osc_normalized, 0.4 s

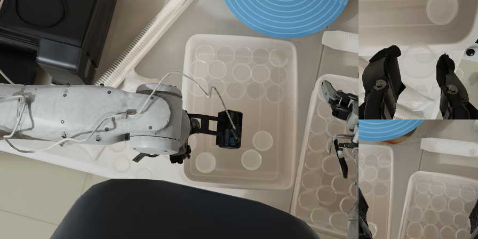R 454 -286 224, 81 12 -58, 15 -99 0, 120. L 298 9 115, 2 -20 -98, -99 -13 0, 39. Camera 183 -1 1029, 17 3 -98, 20 -98 0

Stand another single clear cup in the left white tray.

[0.000, 0.000, 0.000, 0.000, 0.000, 0.000, -1.00, -0.046, -0.509, -0.211, 0.000, 0.001, 0.003, 0.39]
